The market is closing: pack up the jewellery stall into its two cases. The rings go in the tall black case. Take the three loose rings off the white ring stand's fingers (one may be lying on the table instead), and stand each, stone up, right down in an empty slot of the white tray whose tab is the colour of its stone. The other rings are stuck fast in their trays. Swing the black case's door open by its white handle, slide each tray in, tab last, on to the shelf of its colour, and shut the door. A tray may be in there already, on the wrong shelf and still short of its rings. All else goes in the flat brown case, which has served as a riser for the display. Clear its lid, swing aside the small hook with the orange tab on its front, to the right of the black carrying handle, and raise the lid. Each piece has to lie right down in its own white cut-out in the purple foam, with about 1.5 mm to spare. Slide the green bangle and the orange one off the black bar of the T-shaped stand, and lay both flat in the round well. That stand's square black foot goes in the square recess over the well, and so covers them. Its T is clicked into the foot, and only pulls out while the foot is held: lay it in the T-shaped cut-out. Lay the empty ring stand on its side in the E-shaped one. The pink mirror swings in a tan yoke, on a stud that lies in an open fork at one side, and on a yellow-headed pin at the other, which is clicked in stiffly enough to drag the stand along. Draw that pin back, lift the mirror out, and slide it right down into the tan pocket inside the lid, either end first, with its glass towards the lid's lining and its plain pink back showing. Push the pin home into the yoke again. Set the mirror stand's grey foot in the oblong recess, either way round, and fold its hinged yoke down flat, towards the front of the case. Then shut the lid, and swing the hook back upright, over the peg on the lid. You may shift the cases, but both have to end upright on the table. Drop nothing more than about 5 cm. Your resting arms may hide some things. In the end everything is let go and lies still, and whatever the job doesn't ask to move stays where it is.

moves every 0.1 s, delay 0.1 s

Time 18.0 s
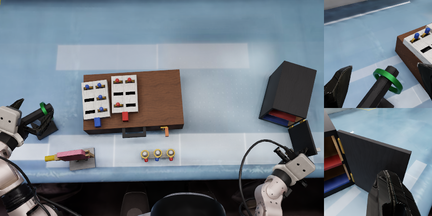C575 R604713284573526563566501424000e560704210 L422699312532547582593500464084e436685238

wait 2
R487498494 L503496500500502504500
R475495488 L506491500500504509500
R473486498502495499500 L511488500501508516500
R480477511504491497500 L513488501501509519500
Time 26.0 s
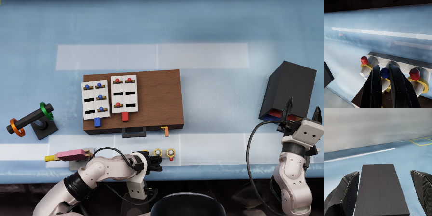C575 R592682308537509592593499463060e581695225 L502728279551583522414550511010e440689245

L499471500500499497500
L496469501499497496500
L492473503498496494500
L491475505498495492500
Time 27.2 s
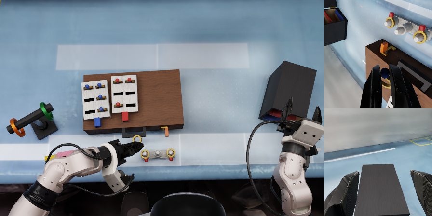C575 R592682308537509592593499463060e581695225 L489702286568565533438576478010e431673235

L490473516497483483500
L491475515497483483500
L493478514497484485500
L494481512497485486500
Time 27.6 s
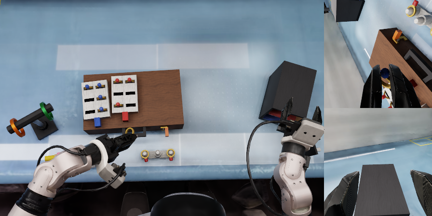C575 R592682308537509592593499463060e581695225 L487696290571556542456583465010e431673232

L495481511497485486500
L495481512497484485500
L495481512496483484500
L495482512496482484500
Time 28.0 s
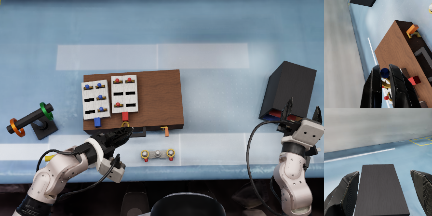C575 R592682308537509592593499463060e581695225 L485691294571547553477586454010e431675229

L493482511496482484500
L491483511496482484500
L487485510497481484500
L484488510499481484500
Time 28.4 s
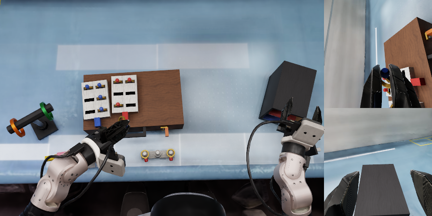C575 R592682308537509592593499463060e581695225 L483686297566538565504585447010e432677225

L481489509500481485500
L480489509501481485500
L480489508500481485500
L480490508500481485500
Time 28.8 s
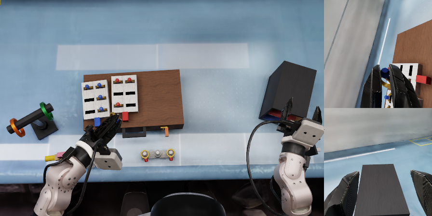C575 R592682308537509592593499463060e581695225 L478683300556527578531581450010e434682221

L480491508500481486500
L479493508500481486500
L479494508500481486500
L480494508500480486500e502503500
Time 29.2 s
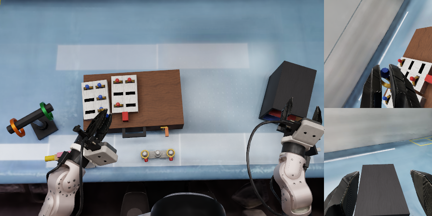C575 R592682308537509592593499463060e581695225 L471680303542518589555573459010e436685220

L481496508500480486500e501503504
L482499509499481485500
L483501510499481485500
L483505510498481485500
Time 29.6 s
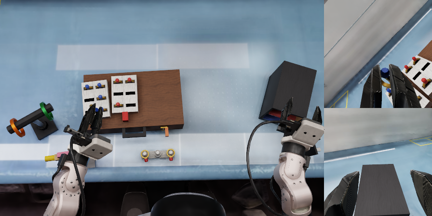C575 R592682308537509592593499463060e581695225 L465677307520511597577560478010e438689223

L485508510498481486500
L485510510497481486500e507512519
L486512511497482486500e508512521
L487515511497482486500
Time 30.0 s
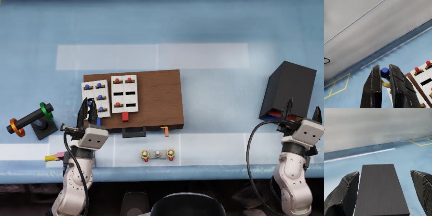C575 R592682308537509592593499463060e581695225 L461678310503509600588547493010e441694229

L487517511497481486500
L488518510497481487500
L488520508497481487500
L488522507498481487500
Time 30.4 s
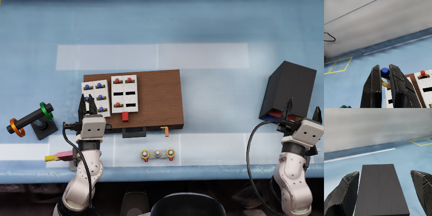C575 R592682308537509592593499463060e581695225 L457682314484512598595530512010e447700237

L490520506498482489500
L490517505499483491500e516508507
L492518503500484491500e515507504
L493522502500483489500
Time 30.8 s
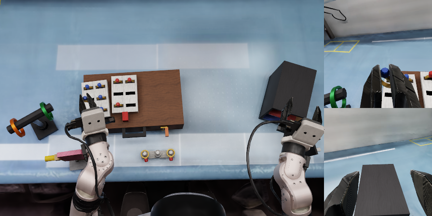C575 R592682308537509592593499463060e581695225 L454689316465517592593517532010e456705241

L495524500501484488500
L493522498501484491500
L495516498501488494500
L498514498501491496500
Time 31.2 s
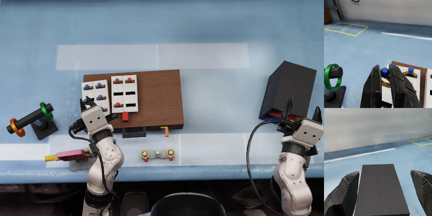C575 R592682308537509592593499463060e581695225 L452698316451524584587503550010e463708240

L499511497500493497500
L500510497501495498500
L500506498501497499500
L500506498501497499500
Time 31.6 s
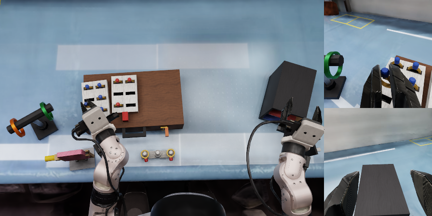C575 R592682308537509592593499463060e581695225 L452702315447526580583501555010e466709239

L502506498501497498500
L502508498500497498500
L501507498500497499500
L501504498
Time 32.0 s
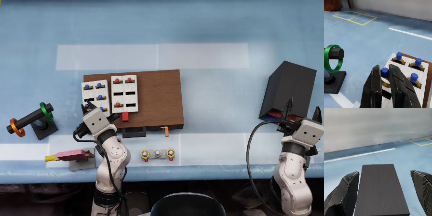C575 R592682308537509592593499463060e581695225 L452704315444527578581498558010e467709238

L501502499
hold
L502499500
L502499499
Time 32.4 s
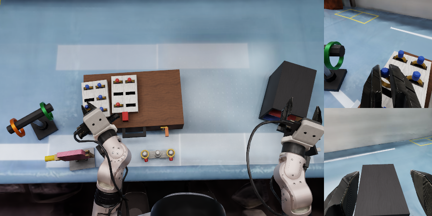C575 R592682308537509592593499463060e581695225 L451705315443528578581498559010e467709238

L502499499
L502499500
L501498500
hold
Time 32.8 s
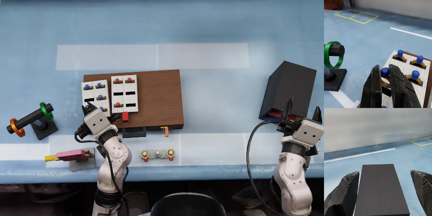C575 R592682308537509592593499463060e581695225 L452705315443527578581499559010e467709237

hold
hold
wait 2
L500503498499499499500
L499505496498498499500
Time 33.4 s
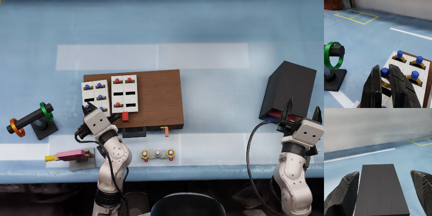C575 R592682308537509592593499463060e581695225 L452705314443527578581498559010e468709237

L499505496
L499503498
L500505499
L500508500
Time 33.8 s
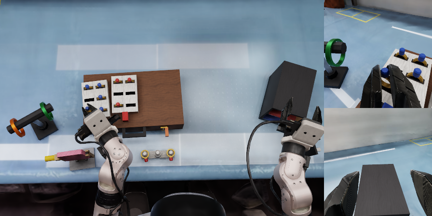C575 R592682308537509592593499463060e581695225 L452706314442528577580499560010e468710237

L500510500
L500510500
L500507500
L500507500
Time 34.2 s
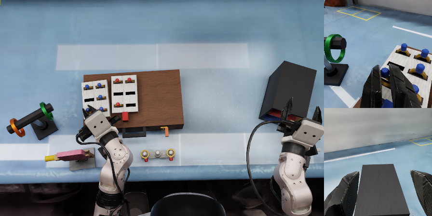C575 R592682308537509592593499463060e581695225 L451709313442529576579499561010e468710236

L500508500
L500508500
L500505500
L500502500
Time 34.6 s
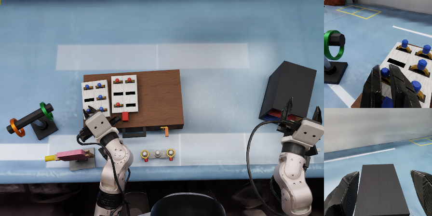C575 R592682308537509592593499463060e581695225 L451710313442528576579499561010e468710235

hold
hold
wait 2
L500501500500500500511
L500501500500500500511
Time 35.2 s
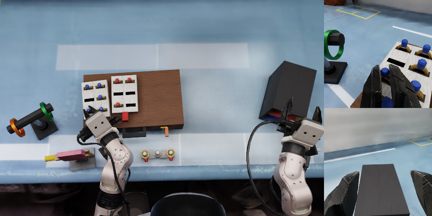C575 R592682308537509592593499463060e581695225 L451711313442529576579499561012e468710235

L500501500500500500508
hold
hold
hold
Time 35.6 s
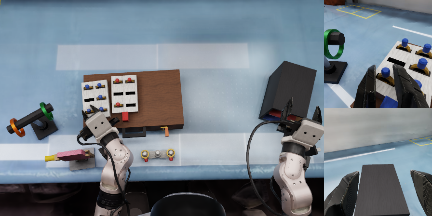C575 R592682308537509592593499463060e581695225 L451711313442529576579499561020e468710235

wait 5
L506489495500501501500
L512478490500502502500
L518475492500508506500
L521479497499514510500
L520486500499516512500
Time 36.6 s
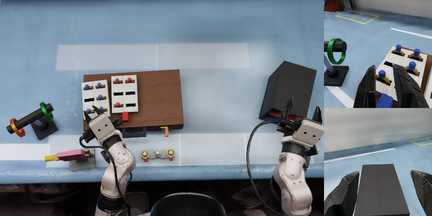C575 R592682308537509592593499463060e581695225 L455705311444525579582503557020e468710235

L518490501498515511500
L517493500499513510500
L515493500499513510500
L515493500500513511500
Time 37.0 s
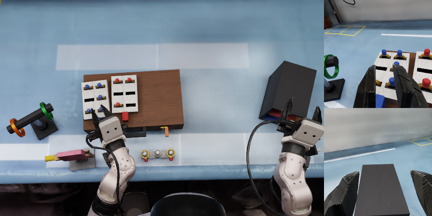C575 R592682308537509592593499463060e581695225 L462701311458520589590516539020e462708234

L514492500499513511500
L515493499499513511500
L515494499499513511500
L515494499500513511500
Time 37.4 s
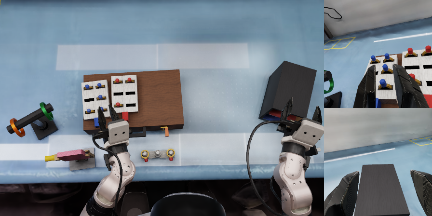C575 R592682308537509592593499463060e581695225 L467699311469516594593527526020e457706233

L514495498500513511500
L514495498500513511500
L514495498500513511500
L513494498500512510500
